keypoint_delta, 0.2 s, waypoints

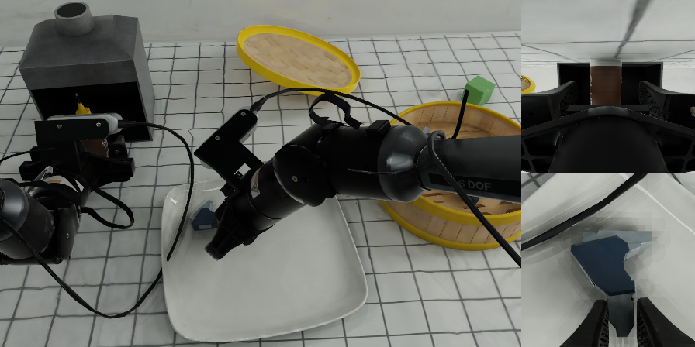R -45 497 373, -42 85 33, 57 -4 82, 15. L -248 488 507, -3 32 95, -100 0 -3, 74. Camera 527, -1 74 68, 100 1 0

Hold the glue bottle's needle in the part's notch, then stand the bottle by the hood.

R499503497506497512489498488 L500500500506501500497501499
